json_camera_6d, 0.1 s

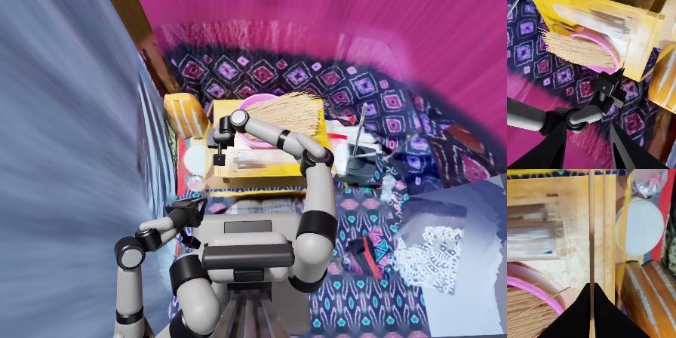R -127 -90 1140, -6 29 95, -100 -3 -5, 3. L -164 97 873, 44 -43 79, -86 4 50, 35. Camera 1196, 1 -31 -95
{"right": {"position": [-0.127, -0.090, 1.140], "rotation": [-0.014, 0.956, -0.293, -0.998, -0.031, -0.053], "gripper": 0.003}, "left": {"position": [-0.164, 0.097, 0.873], "rotation": [0.247, 0.904, 0.350, -0.863, 0.041, 0.504], "gripper": 0.035}}

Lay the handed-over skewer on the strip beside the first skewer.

{"right": {"position": [-0.138, -0.094, 1.193], "rotation": [0.023, 0.954, -0.300, -1.000, 0.015, -0.027], "gripper": 0.000}, "left": {"position": [-0.163, 0.098, 0.874], "rotation": [0.246, 0.905, 0.346, -0.862, 0.042, 0.505], "gripper": 0.036}}
